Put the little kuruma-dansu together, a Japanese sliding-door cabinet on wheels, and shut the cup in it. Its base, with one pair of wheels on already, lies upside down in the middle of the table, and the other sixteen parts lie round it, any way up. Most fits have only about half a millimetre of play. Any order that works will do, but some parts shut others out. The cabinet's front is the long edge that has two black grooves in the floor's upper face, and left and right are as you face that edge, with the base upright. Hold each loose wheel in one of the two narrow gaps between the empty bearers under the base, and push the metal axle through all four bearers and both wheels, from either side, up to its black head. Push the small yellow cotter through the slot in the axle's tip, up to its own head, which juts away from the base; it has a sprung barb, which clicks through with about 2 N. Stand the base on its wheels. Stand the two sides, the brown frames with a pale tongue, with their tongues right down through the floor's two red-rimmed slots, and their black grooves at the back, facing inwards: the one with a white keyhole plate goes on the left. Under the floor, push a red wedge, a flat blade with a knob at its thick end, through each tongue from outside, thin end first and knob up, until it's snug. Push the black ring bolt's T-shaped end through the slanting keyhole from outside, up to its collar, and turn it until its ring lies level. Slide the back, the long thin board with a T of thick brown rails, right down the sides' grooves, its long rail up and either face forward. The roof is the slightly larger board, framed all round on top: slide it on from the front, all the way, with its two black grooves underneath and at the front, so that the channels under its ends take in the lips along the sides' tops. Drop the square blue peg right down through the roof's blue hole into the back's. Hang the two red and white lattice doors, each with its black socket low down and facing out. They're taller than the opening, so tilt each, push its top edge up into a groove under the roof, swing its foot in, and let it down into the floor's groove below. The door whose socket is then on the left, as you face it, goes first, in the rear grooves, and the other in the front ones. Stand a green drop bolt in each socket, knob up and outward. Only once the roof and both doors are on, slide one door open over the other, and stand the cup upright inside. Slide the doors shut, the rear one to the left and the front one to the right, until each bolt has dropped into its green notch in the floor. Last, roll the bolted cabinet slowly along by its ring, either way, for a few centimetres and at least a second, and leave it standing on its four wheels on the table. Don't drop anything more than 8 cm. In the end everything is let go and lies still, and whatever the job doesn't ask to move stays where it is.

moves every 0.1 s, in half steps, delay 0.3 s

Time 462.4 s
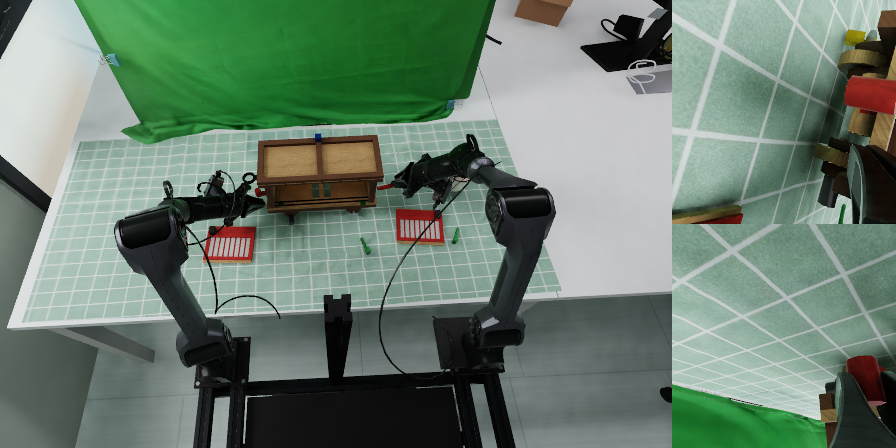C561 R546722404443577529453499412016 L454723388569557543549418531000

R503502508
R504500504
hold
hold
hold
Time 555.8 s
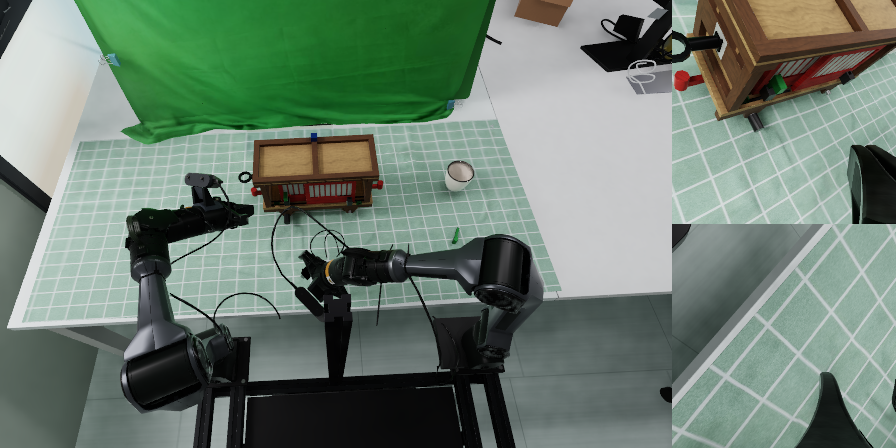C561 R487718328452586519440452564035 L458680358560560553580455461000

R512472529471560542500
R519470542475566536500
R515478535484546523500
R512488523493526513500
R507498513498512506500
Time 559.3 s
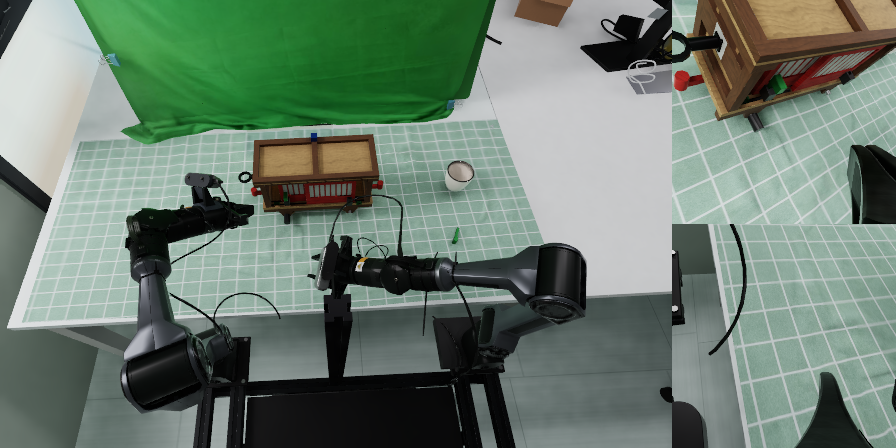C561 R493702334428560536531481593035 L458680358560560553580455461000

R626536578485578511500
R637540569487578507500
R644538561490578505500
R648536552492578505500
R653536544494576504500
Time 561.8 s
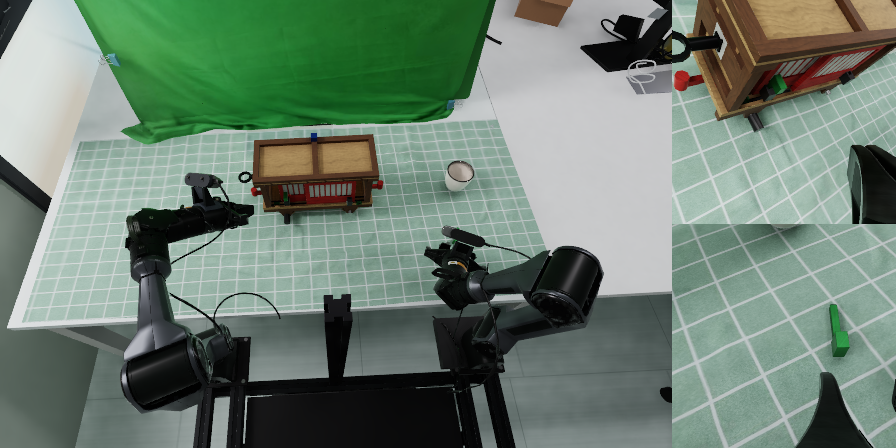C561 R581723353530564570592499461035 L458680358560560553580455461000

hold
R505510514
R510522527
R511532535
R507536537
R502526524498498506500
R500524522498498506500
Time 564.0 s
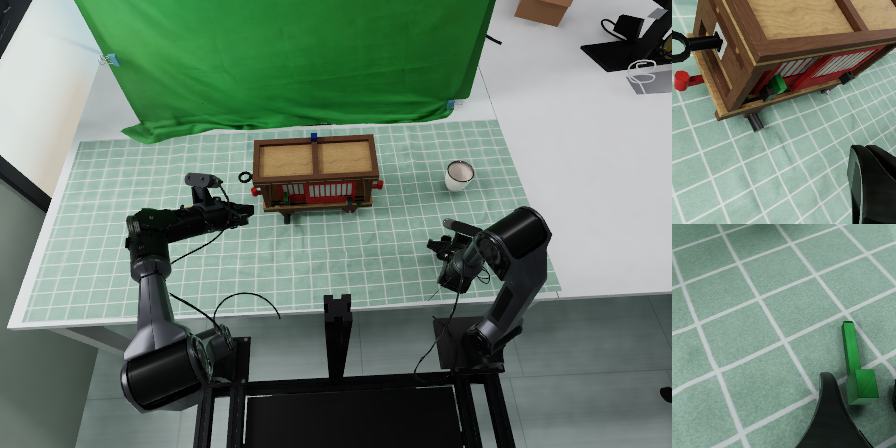C561 R586735364530566569592498462035 L458680358560560553580455461000

R497494510
R499496508
R500496504
R500498502
hold
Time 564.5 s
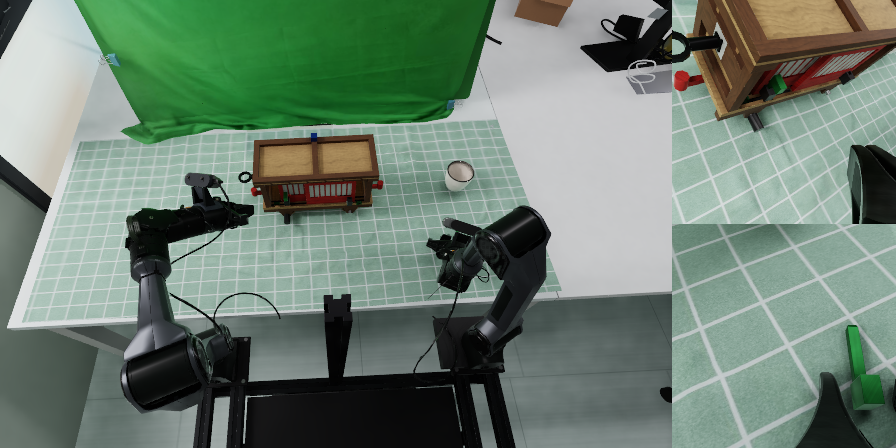C561 R586735365530565570592499462035 L458680358560560553580455461000

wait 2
R500498500502500500465
R500500500502500500465
R500500500500500500481
R500502498498500500491
R498502498498498500491
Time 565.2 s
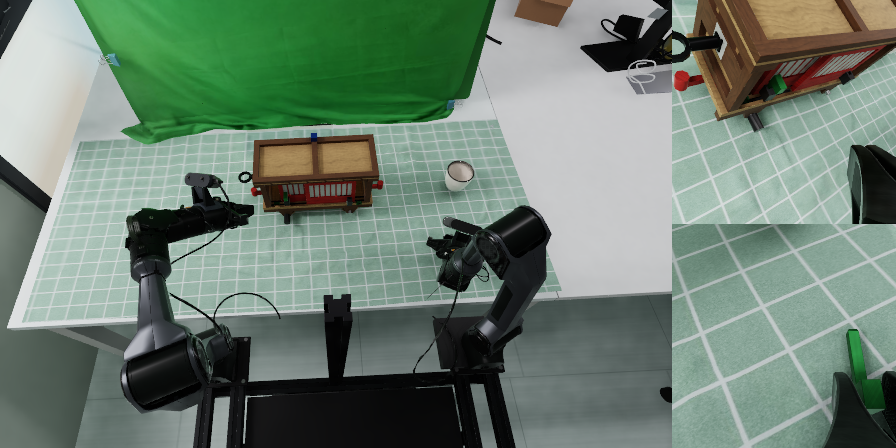C561 R586734366530564570592500461010 L458680358560560553580455461000

R498502498498498500491
hold
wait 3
R502474500500500500491
R502444502500502498491
R484432505498488496491
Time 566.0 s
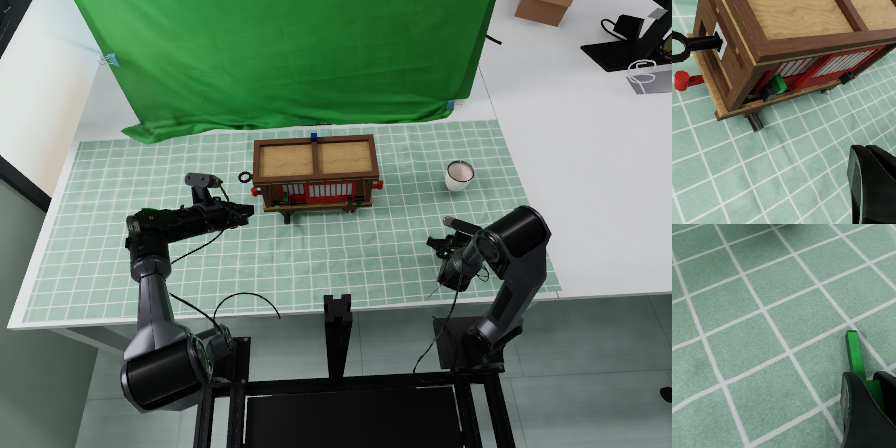C561 R586734366530565570592500461010 L458680358560560553580455461000

R463434505496476498491
R431450507496454496491
R409462509496440494491
R400472502499432490491
R396474500501428488491
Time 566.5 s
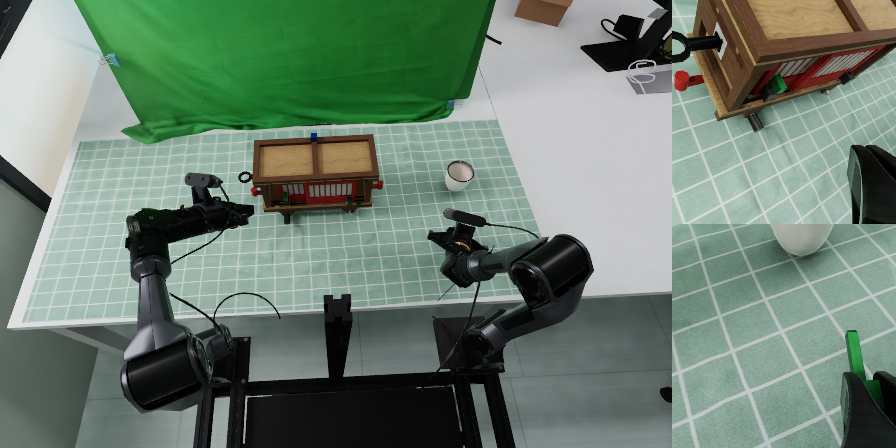C561 R582723367524564573595498470010 L458680358560560553580455461000

R394474494503426484491
R395474488505426484491
R395472486505428482491
R395474484507428483491
R397476482508430479491
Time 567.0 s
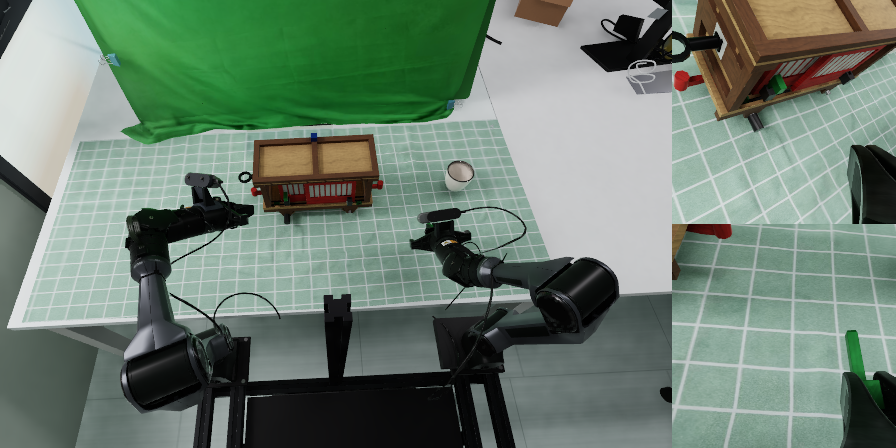C561 R561718366490565576597489522010 L458680358560560553580455461000

R401476480510430479491
R409480479510432475491
R417482478510434471491
R427488478511436467491
R435492481513438463491
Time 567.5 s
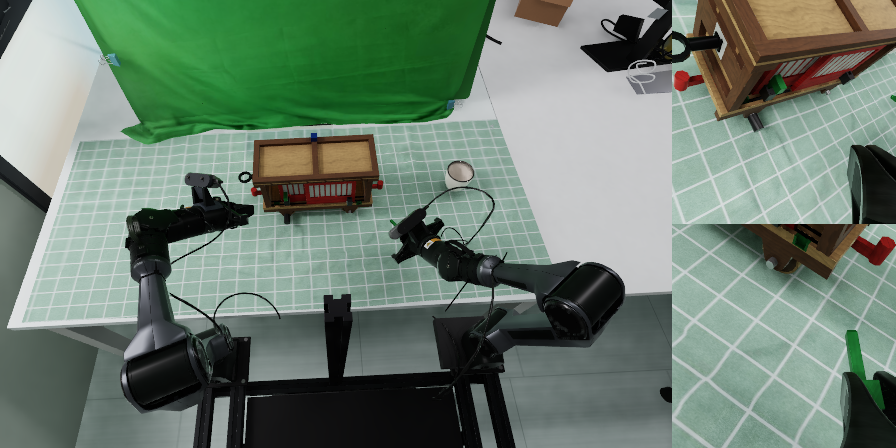C561 R543715362465565568574475562010 L458680358560560553580455461000

R441496481513438461491
R441498481513438461491
R443498482515438463491
R445498482515438465491
R449498484517438465491
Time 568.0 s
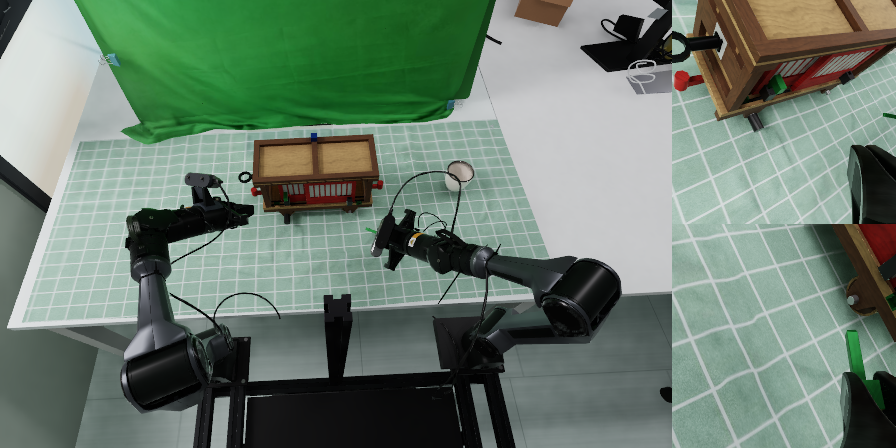C561 R530712358454570554532456584010 L458680358560560553580455461000

R451500486517438463491
R458502493517442463491
R468502498517446459491
R479504508521448456491
R485502515524450454491
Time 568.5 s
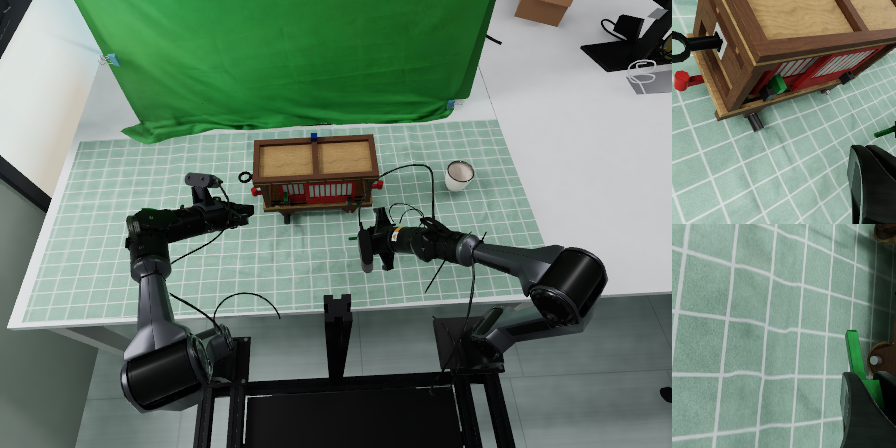C561 R518712355452578540476444579010 L458680358560560553580455461000

R490500525528452452491
R494496532530454450491
R495492538530456450491
R495490542530458450491
R494486546530458448491
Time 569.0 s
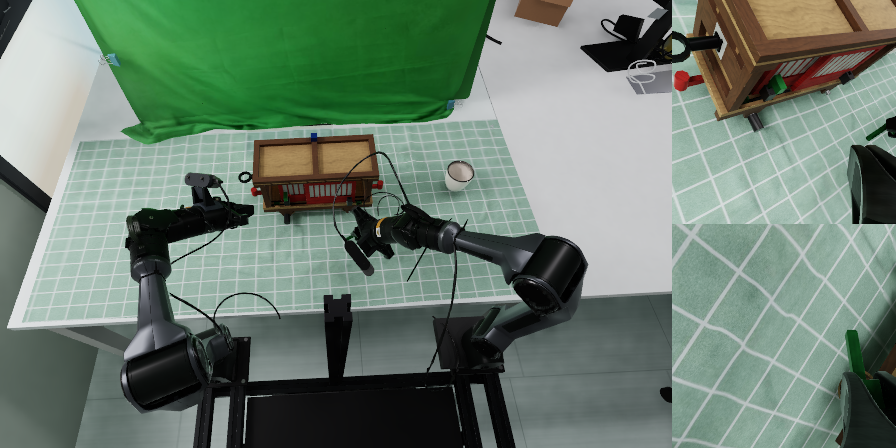C561 R516712359464585539433447552010 L458680358560560553580455461000

R494482550532460446491
R496474554532462446491
R496470558532466448491
R496470558530470452491
R498470556529474456491
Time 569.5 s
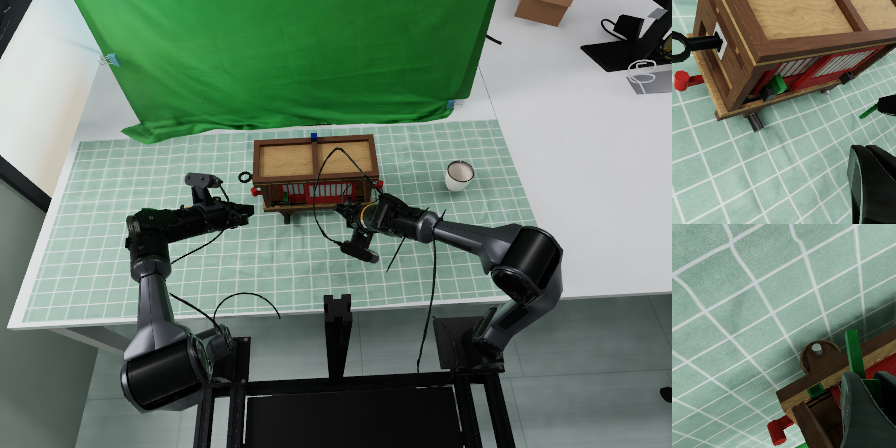C561 R515708369481584550407469517010 L458680358560560553580455461000

R498476554525480464491
R496482552520486469491
R497490534512492481491
R499498516505498490491
R500500506
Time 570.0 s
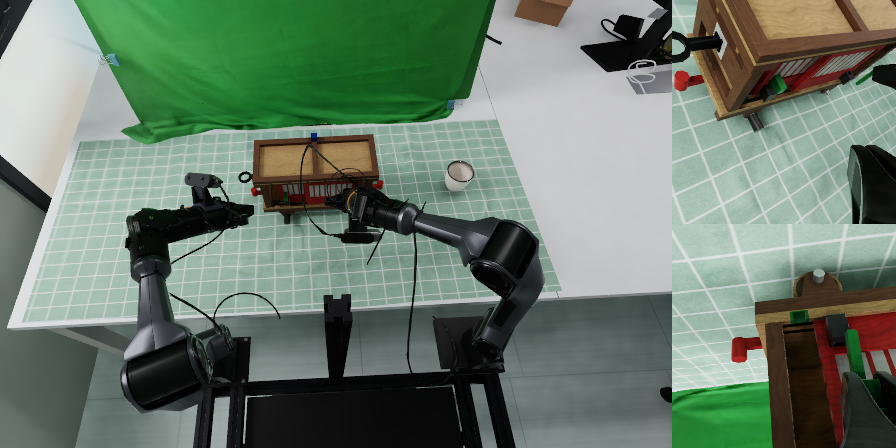C561 R513703379492578563400493496010 L458680358560560553580455461000

hold
hold
hold
hold
hold
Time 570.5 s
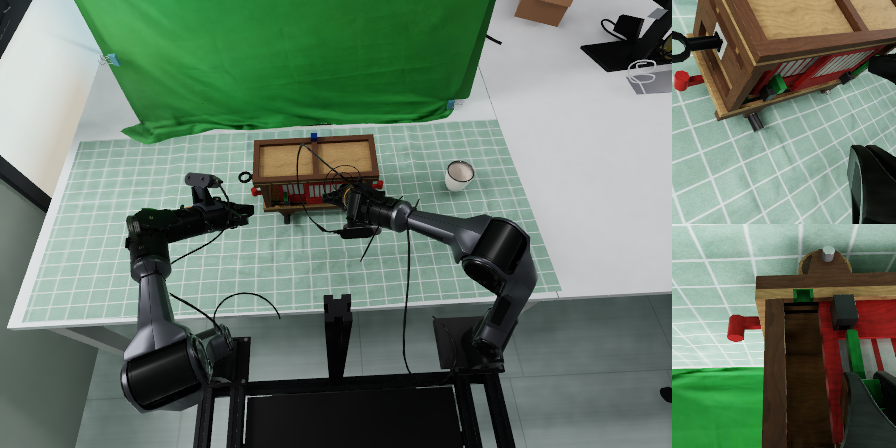C561 R513702382495576565400499493010 L458680358560560553580455461000

hold
hold
R500502504502500500491
R499504510
R499506508
R500504506
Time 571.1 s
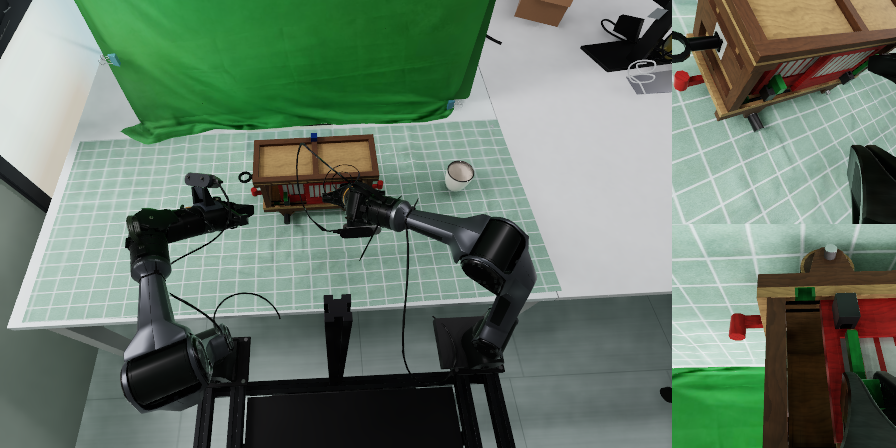C561 R513702383496576565400500494010 L458680358560560553580455461000

R500500504
hold
hold
hold
hold
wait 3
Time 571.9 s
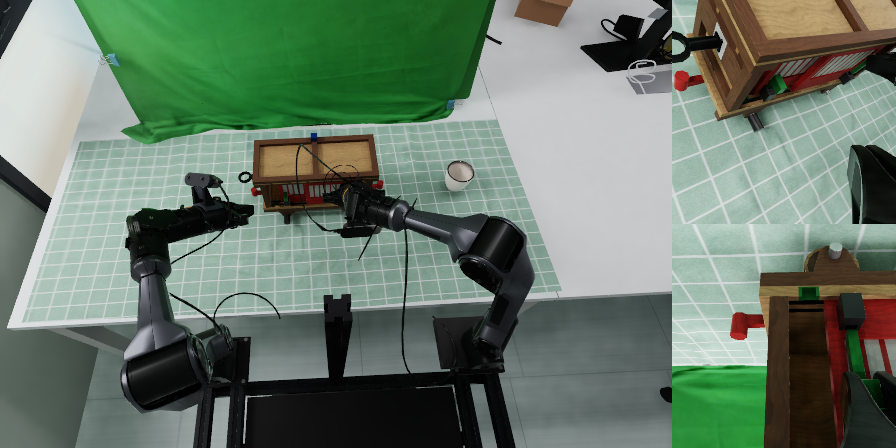C561 R513703383497575566400501494010 L458680358560560553580455461000

hold
R496500502500502500491
R494500502500506500491
R496500500500506500491
hold
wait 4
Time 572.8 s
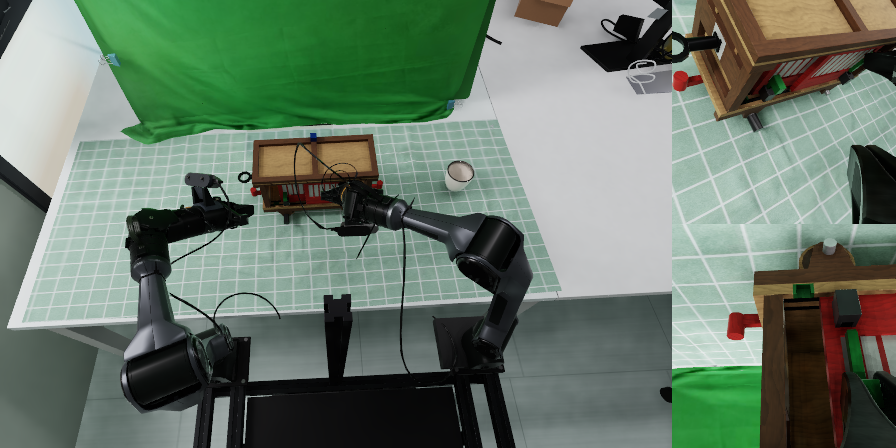C561 R512703384496575566400499496010 L458680358560560553580455461000

hold
hold
hold
hold
hold
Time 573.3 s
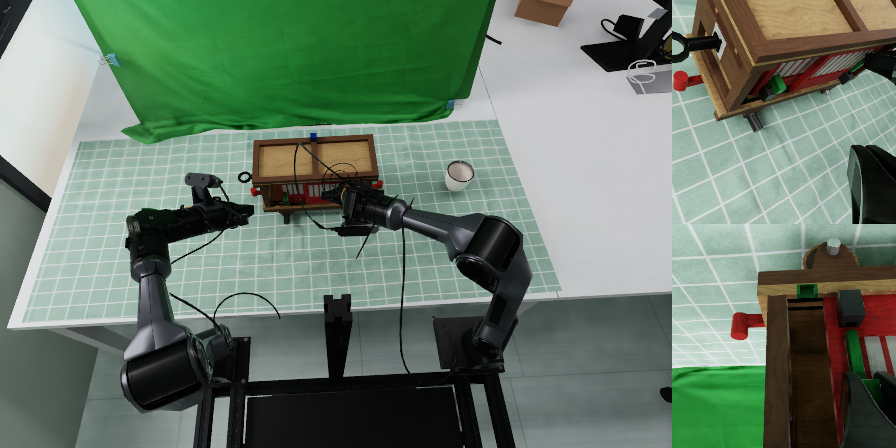C561 R513703384498575566400500497010 L458680358560560553580455461000

R500504500
R500506500500502498491
R498508500
R498510498
R500510498
R502510500
R502514498
R502516498
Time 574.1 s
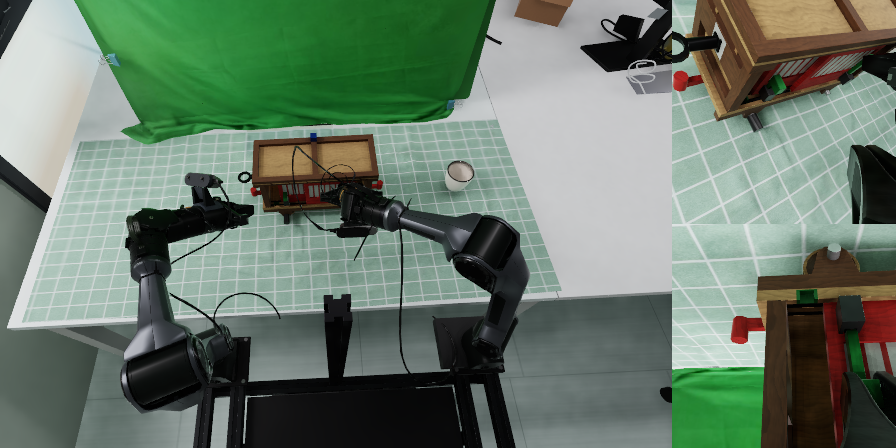C561 R512704384499575566400501498010 L458680358560560553580455461000

R500516498
R502516496
R502516496
R502516496
R502516496
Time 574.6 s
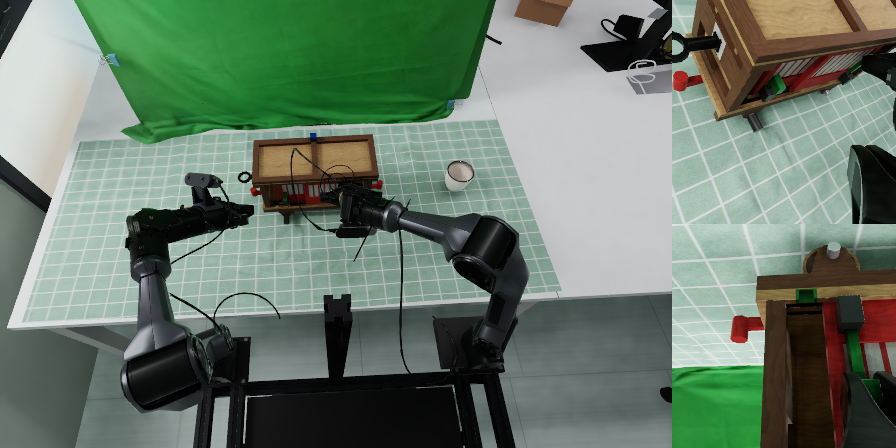C561 R512704384499574567400501499010 L458680358560560553580455461000

R502516496
R502510498
hold
hold
hold
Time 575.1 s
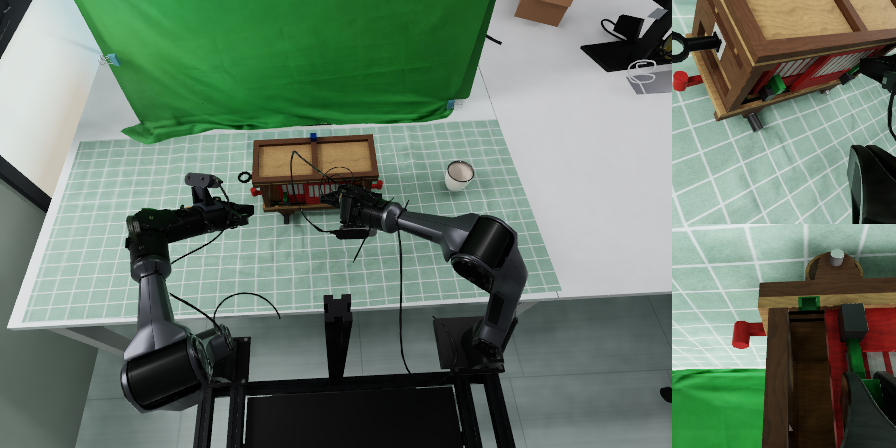C561 R512706384500575566400502498010 L458680358560560553580455461000

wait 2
R500504500
R500510500
R500514502
R500516502
R500518502
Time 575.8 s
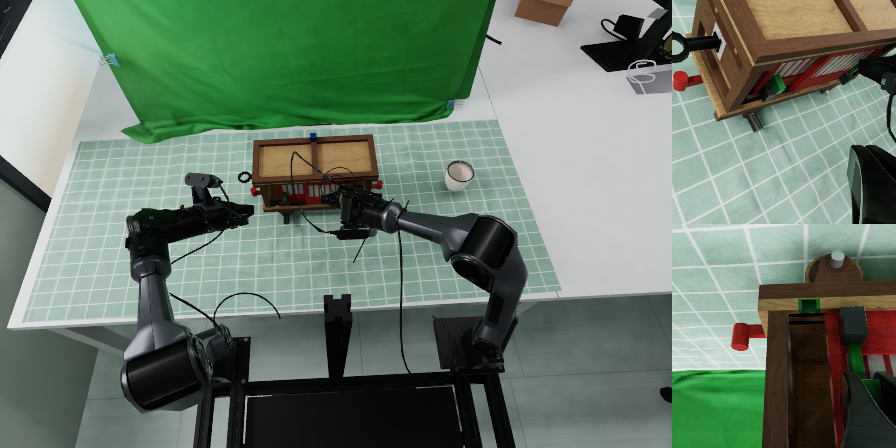C561 R513706384500575566400501498010 L458680358560560553580455461000

R500518502
R500514502
R500508502
R500504502
hold
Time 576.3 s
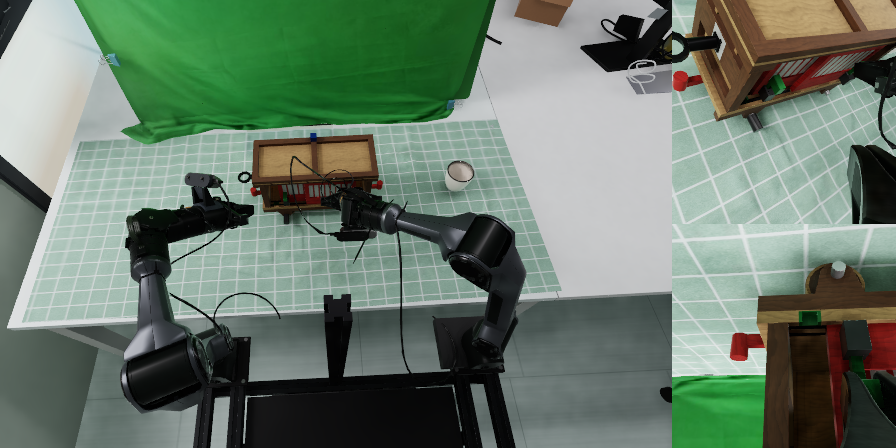C561 R513709384499575566400501498010 L458680358560560553580455461000

hold
R500502502500502500514
R500502502500502500514
R500500502500500500510
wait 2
R500496500
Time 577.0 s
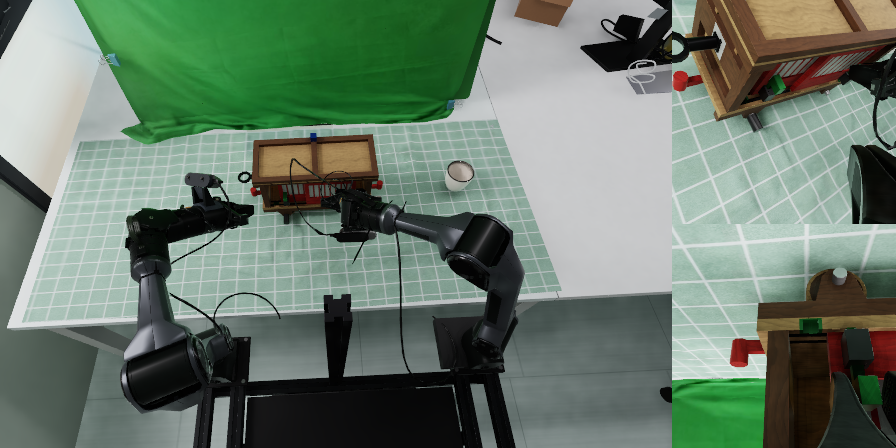C561 R513710384500575566400501498022 L458680358560560553580455461000

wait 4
R499480486 L508490529501510508500
R498464470 L516480555505520516500
R506448450498500502500 L529478587508528523500
R515440435496500504500 L538486605510532527500
R542480449491500517487 L552494610512530527500
R565522467488500529487 L560500607514530527500
R548554502487502541490 L573506600514528525500
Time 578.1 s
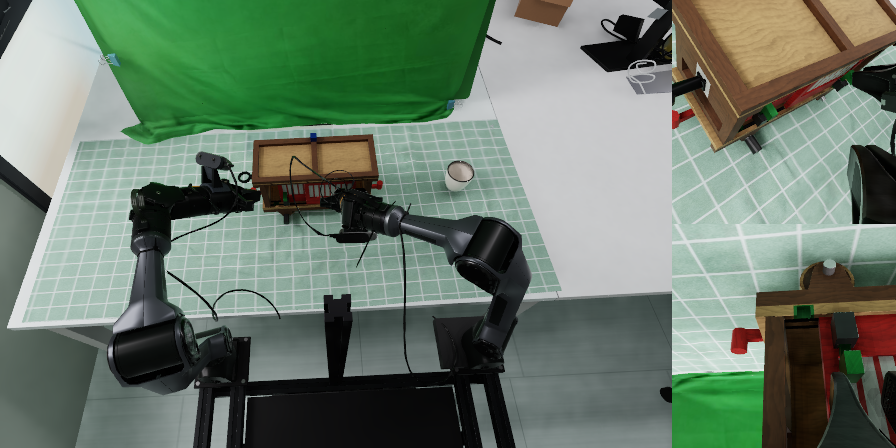C561 R513703379497575566400498498022 L463675369562564545576465445000

R516560527488504551500 L579510594516526523500
R489552537493502544495 L588516587518524521500
R477546538496502532500 L594520581519522519500
R482534525497500516500 L595526570519522517500
R489520511498500506500 L594530561517520515500
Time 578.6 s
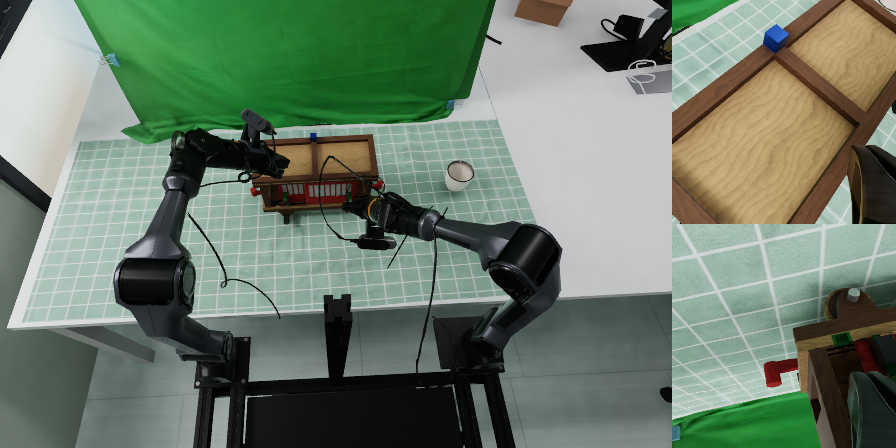C561 R522709378483578561402478501001 L478675387562569538566481427000

R494508504 L579536548515516511500
R496504502 L563540539513512509500
R496504502 L534530527510506507500
R496502502 L513516517508502505500
R496502502 L501504512506498502500
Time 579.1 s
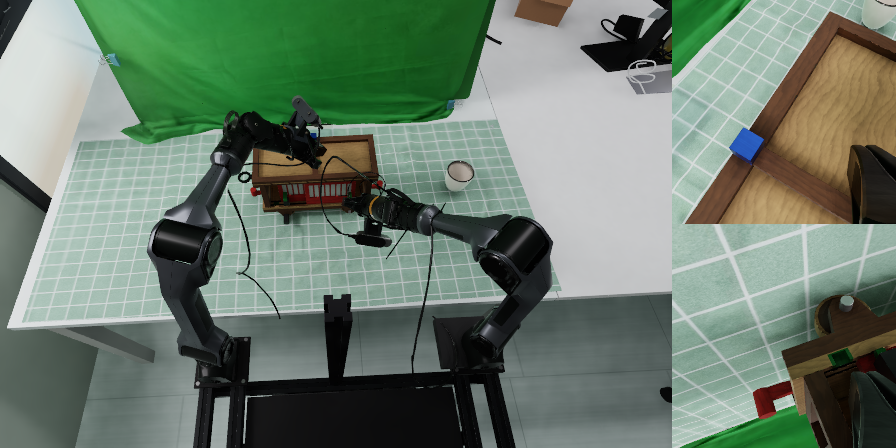C561 R520714381476577559405469502000 L498681398562571535554495416000

L497500512506498502500
L497502510
L497502508
L497502508
L498502504
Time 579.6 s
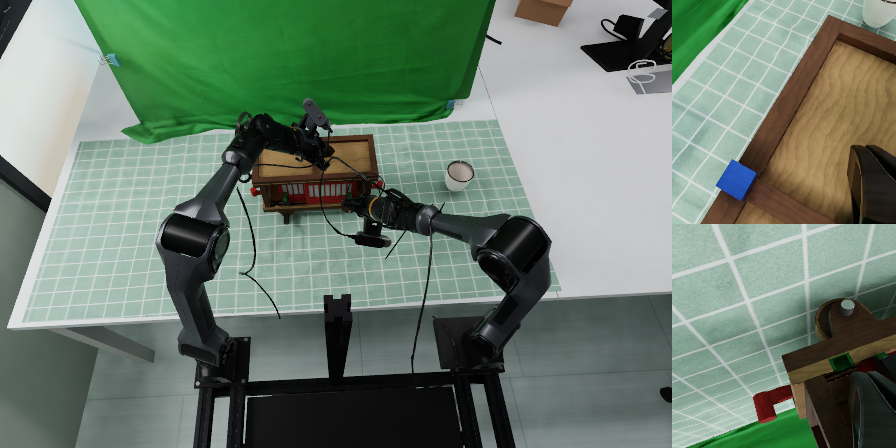C561 R520715381476577559405469502000 L501684400561571535552498415000

hold
hold
hold
hold
R498506506 L500510502
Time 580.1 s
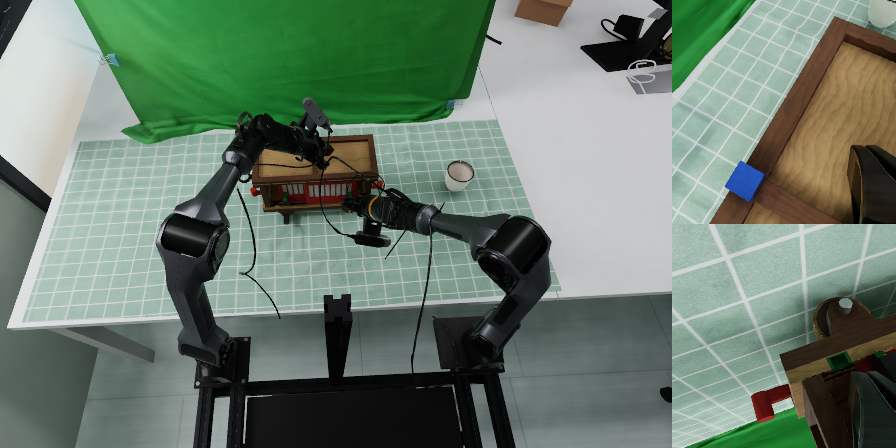C561 R520715381475577559405468502000 L501684401560571537552499415000

R495514512 L500520502
R493520515 L500528502
R491522517 L500530500
R489512511 L502528498498498498500
R486504505 L502526500
R484500501 L504516500
R482500497 L504512498
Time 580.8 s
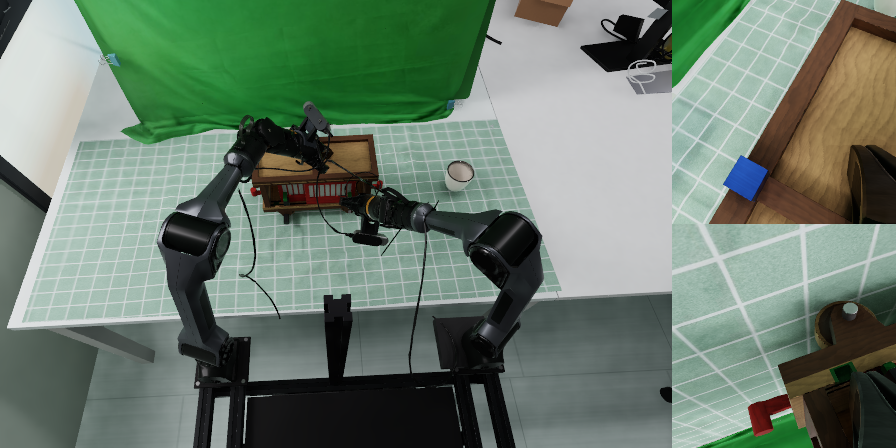C561 R518718384476577559405468502000 L500689401559571537552501415000

R470502494 L502512496
R458502493 L500512496
R450502492 L500512494
R448500492 L500512494
R453502490 L500512494
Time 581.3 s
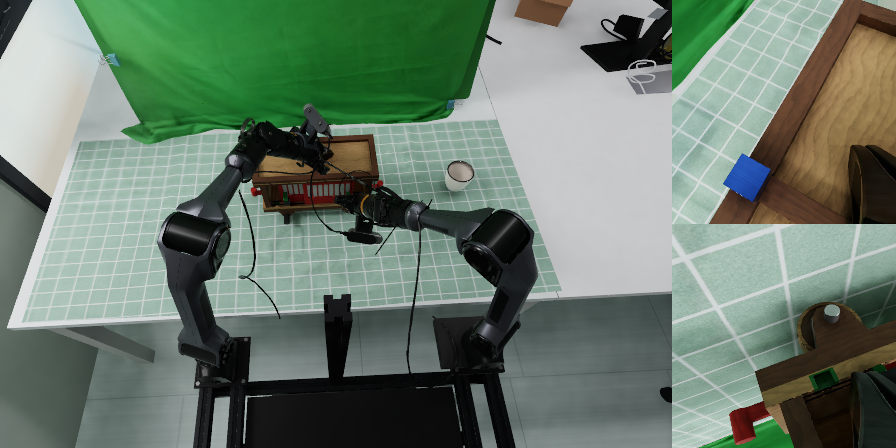C561 R514718385475576559405467501000 L501689402560570539553502415000

R457502491 L500510494
R469504492 L498510496
R479504492 L498510496
R483502491 L498510496
R483502491 L498510496
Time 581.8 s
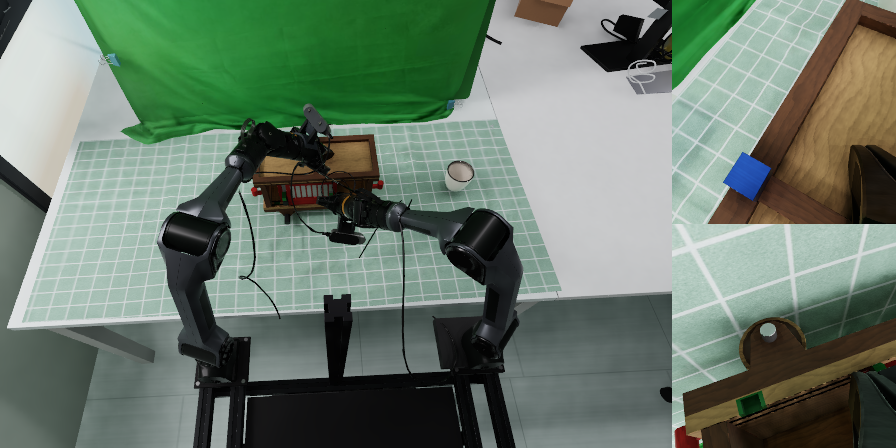C561 R504718385475576560405468501000 L501689402560570539553501415000

R481500490 L500510496
R481500492 L498510496
R481500492 L498510496
R487502491 L498508496
R487500491 L500508496
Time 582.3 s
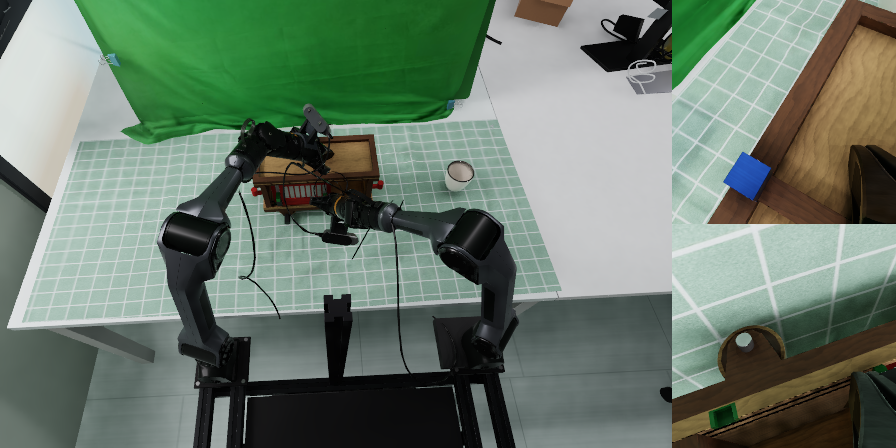C561 R499718385475576560405468502000 L501689402560570539554501416000

R485500493 L500508496
R487500491 L500508496
R489500491 L500508496
R489500491 L500508496
R489500491 L500508496
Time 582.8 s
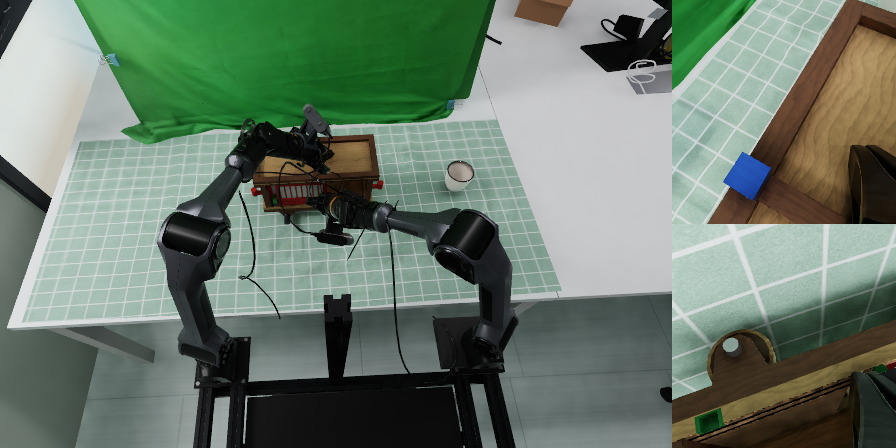C561 R498718385476577560405469503000 L501689402560570539554501416000

R489500491 L500508496
R491500491 L500508496
R491500491 L500510496
R490500493 L500508494
R492500493 L500508496
R492500495 L500508496
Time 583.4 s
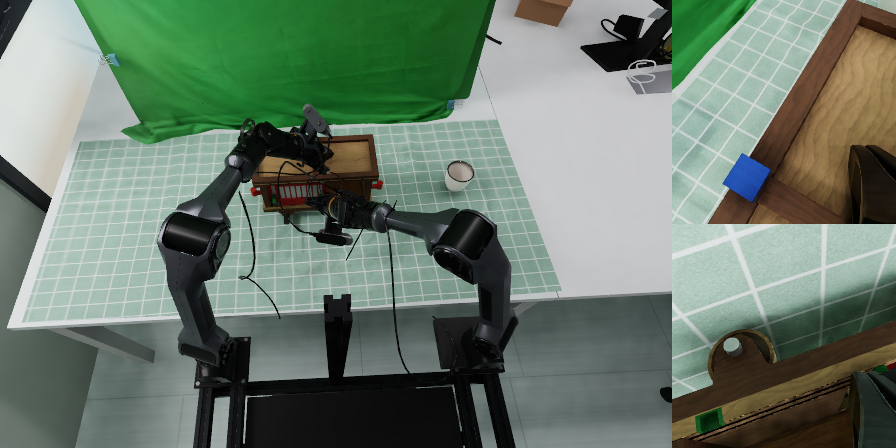C561 R498718385477577560405469503000 L501689402560570539554501416000

R494500496 L502508494
R494498496 L502508494
R496498498 L502508494
L502508496
L502508496
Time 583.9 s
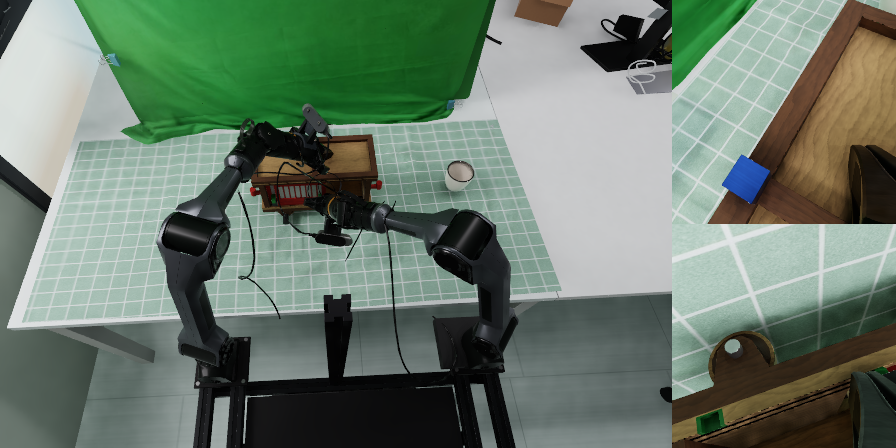C561 R497719384477577559405469503000 L501689402560570539554501416000

L502508496
L502508496
R506500500 L502508496
R512500501 L502508496
R519490493 L502508496
R523476486 L502508496
R529466482 L502508496
R534464481 L502508496
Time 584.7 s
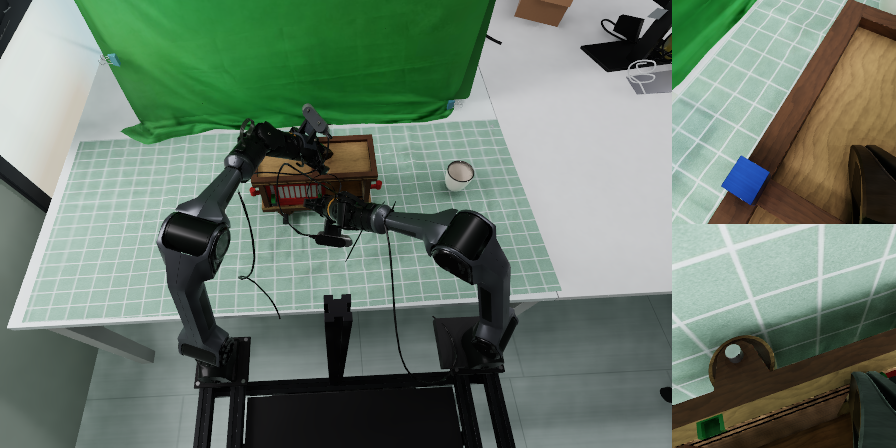C561 R497719383476577559405469501000 L501689402560570539554501416000

R535478491498506494500 L502508496
R536494501499508492500 L502508496
R537506509499508490500 L502506498
R537506511499508490500 L502506498
R537506511499508490500 L502506498
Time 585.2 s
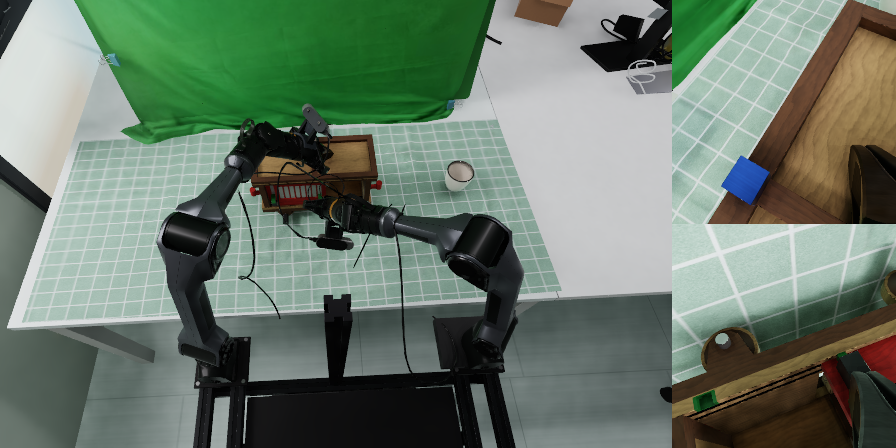C561 R496712378470576558406465498000 L501689402560570539554501416000

R537506511499510492500 L500506498
R533506511499508492500 L500506498
R523504510500506496500 L500506498
R513502507 L500506498
R504500502 L500506498
